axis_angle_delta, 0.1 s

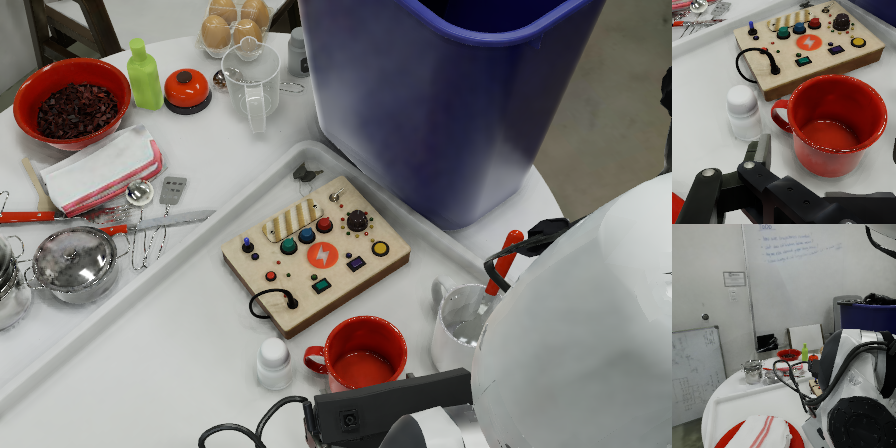R 418 155 112, 60 -57 -56, -71 -70 -5, 88. Camera 258 466 914, 30 -48 -82, -85 -53 0

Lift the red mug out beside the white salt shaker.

position: -1.3 -1.0 -0.2; rotation: -0.70 -0.14 0.70 5.5; gripper: 8.9
